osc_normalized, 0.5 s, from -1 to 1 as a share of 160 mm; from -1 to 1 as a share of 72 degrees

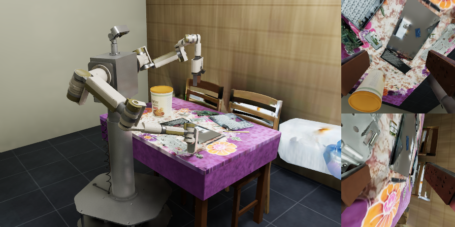R 501 58 54, -9 90 -42, -4 42 91, 84. L 416 372 345, 0 0 -100, -2 -100 0, 84. Camera 932 -1621 863, -32 89 -34, 94 34 0

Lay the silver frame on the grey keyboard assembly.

[-0.059, -0.100, 0.001, 0.000, 0.000, 0.000, -1.00, 0.000, 0.000, 0.000, 0.000, 0.000, 0.000, -1.00]
